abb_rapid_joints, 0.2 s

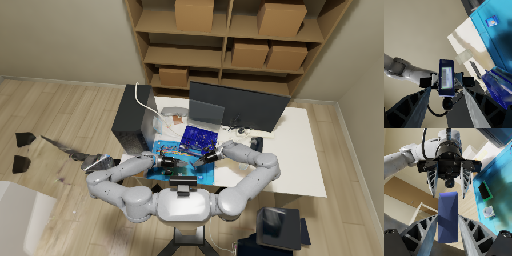R joints -7 -39 -35 -88 96 19 68, 288 -42 146, -37 91 -19, 54 4 -84, 24. L joints 42 -27 -4 -102 83 -18 48, 298 4 154, -5 -100 -8, 55 4 -84, 43. Camera -170 -42 1329, 52 1 -85, 1 -100 -1
T_ROB_R: MoveAbsJ [-7.1,-39.1,-34.8,-88.2,96.2,18.8,68.3], vmax, fine, tool0;
T_ROB_R: g_MoveTo 23.8;
T_ROB_L: MoveAbsJ [42.4,-27.4,-3.7,-102.3,83.2,-17.7,47.7], vmax, fine, tool0;
T_ROB_L: g_MoveTo 42.6;

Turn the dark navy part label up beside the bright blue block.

T_ROB_R: g_MoveTo 0.0;
T_ROB_L: MoveAbsJ [42.9,-29.3,-3.7,-102.7,82.7,-16.9,45.7], vmax, fine, tool0;
T_ROB_L: g_MoveTo 41.6;
